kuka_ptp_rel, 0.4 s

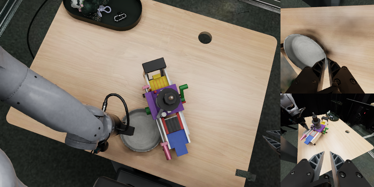R joints -16 1 -29 -104 48 -13 34, 302 -250 202, 31 70 -64, 92 -40 1, 14. L joints 24 -45 49 -110 56 21 -31, 238 137 22, 28 -22 -93, -3 97 -24, 6. Camera 93 23 937, 27 9 -96, 33 -95 0

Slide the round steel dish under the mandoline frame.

L: PTP_REL {A1 6.68, A2 -0.38, A3 -6.67, A4 -1.11, A5 -4.63, A6 10.20, A7 -5.29}
L: GRIP(0.0)
